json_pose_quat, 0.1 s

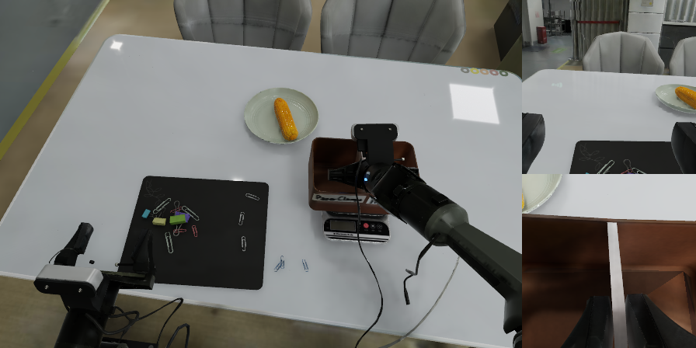R 423 -102 122, 66 5 -75, 17 -98 9, 7. L 181 309 180, 100 8 -3, 8 -100 -3, 83. Camera 4 35 733, 52 9 -85, 18 -98 0
{"right": {"position": [0.423, -0.102, 0.122], "rotation": [0.011, 0.931, 0.093, 0.353], "gripper": 0.007}, "left": {"position": [0.181, 0.309, 0.180], "rotation": [0.039, -0.719, -0.020, -0.694], "gripper": 0.083}}

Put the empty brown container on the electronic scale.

{"right": {"position": [0.423, -0.104, 0.116], "rotation": [0.015, 0.931, 0.094, 0.353], "gripper": 0.000}}
